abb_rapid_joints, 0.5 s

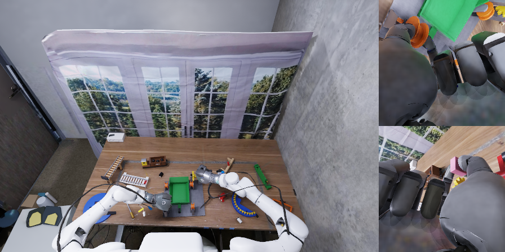R joints -21 -69 -50 -119 -119 23 -19, 580 -121 191, 96 2 -28, 2 -100 -2, 9, tips -66 -153 222, -66 -169 224, -35 -148 128, -15 -150 123, 1 -156 117. L joints 38 65 31 -123 86 -57 11, 382 113 98, 50 1 -87, 6 -100 2, 18, tips -55 157 218, -55 183 219, -27 155 120, -5 155 118, 13 161 109. Camera -129 -55 1312, 70 1 -71, 1 -100 -1
T_ROB_R: MoveAbsJ [-20.7,-68.7,-49.5,-119.4,-119.3,22.6,-19.4], vmax, fine, tool0;
T_ROB_R: g_MoveTo 9.2;
T_ROB_R: Set_thumb [-66.2,-152.7,222.2];
T_ROB_R: Set_index [-65.9,-169.2,224.1];
T_ROB_R: Set_middle [-34.6,-147.6,128.2];
T_ROB_R: Set_ring [-14.8,-149.8,122.6];
T_ROB_R: Set_little [1.1,-155.9,117.4];
T_ROB_L: MoveAbsJ [38.1,65.5,30.6,-122.6,85.9,-56.9,11.3], vmax, fine, tool0;
T_ROB_L: g_MoveTo 17.5;
T_ROB_L: Set_thumb [-54.8,156.7,217.9];
T_ROB_L: Set_index [-54.6,182.6,218.8];
T_ROB_L: Set_middle [-27.1,155.1,119.9];
T_ROB_L: Set_ring [-5.1,154.7,117.7];
T_ROB_L: Set_little [13.2,160.9,108.9];

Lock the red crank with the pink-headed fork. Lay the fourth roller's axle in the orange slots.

T_ROB_R: MoveAbsJ [-23.0,-66.9,-48.9,-117.8,-123.7,21.2,-21.5], vmax, fine, tool0;
T_ROB_R: g_MoveTo 0.0;
T_ROB_R: Set_thumb [-66.3,-152.5,222.4];
T_ROB_R: Set_index [-65.7,-168.8,223.9];
T_ROB_R: Set_middle [-34.6,-147.7,128.1];
T_ROB_L: MoveAbsJ [38.0,65.6,30.8,-122.6,85.8,-56.8,11.2], vmax, fine, tool0;
T_ROB_L: g_MoveTo 0.0;
T_ROB_L: Set_little [13.2,161.0,108.8];
